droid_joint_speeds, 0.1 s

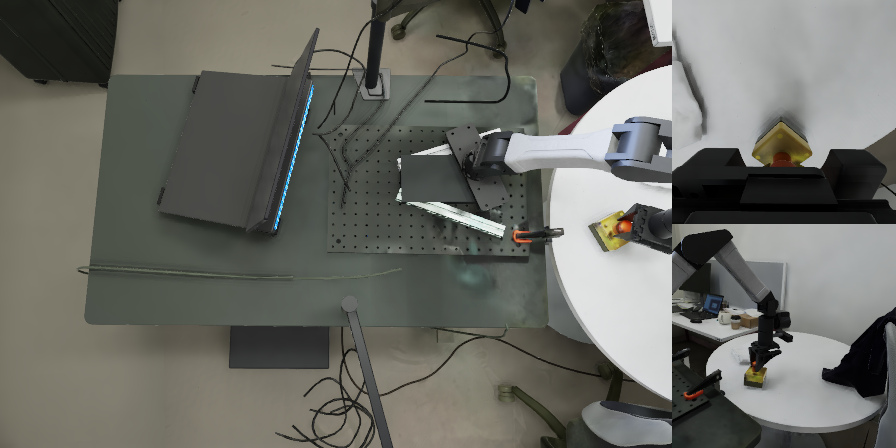R joints 138 132 86 -44 0 -1, 245 273 84, 0 0 -100, 76 -65 0, 37. Camera 217 -417 1300, -18 6 -98, 37 93 -1

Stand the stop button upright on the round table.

[0.00, 0.00, 0.01, -0.01, 0.00, 0.00, 1.00]
